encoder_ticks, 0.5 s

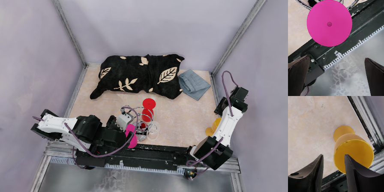R joints -33 73 73 -61 1 -1, 233 -461 210, 40 -28 -87, -54 -84 2, 34. L joints -100 68 87 -86 -30 -58, 26 89 286, 43 -43 -80, -61 -79 10, 88. Camera -179 -30 1000, 54 3 -84, 8 -100 1
1676,2877,2884,1357,2064,2034,34,913,2820,3033,1073,1711,1384,88

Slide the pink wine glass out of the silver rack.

1674,2877,2903,1331,2063,2053,34,915,2823,3031,1059,1683,1377,89
